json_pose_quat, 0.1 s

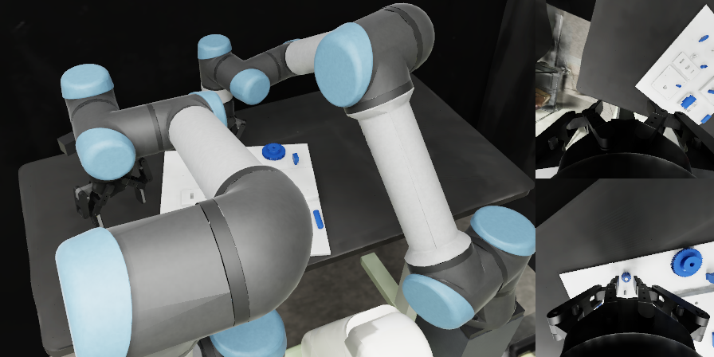R 631 66 47, -1 0 -100, -52 -85 0, 29. L 341 370 208, 0 0 -100, 34 -94 0, 85. Camera -441 413 974, 67 -30 -68, -41 -91 0
{"right": {"position": [0.631, 0.066, 0.047], "rotation": [0.001, 0.963, -0.271, -0.003], "gripper": 0.029}, "left": {"position": [0.341, 0.370, 0.208], "rotation": [0.001, 0.985, 0.172, -0.001], "gripper": 0.085}}

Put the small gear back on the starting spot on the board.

{"right": {"position": [0.631, 0.066, 0.043]}, "left": {"position": [0.342, 0.370, 0.209], "rotation": [0.002, 0.985, 0.172, -0.001]}}
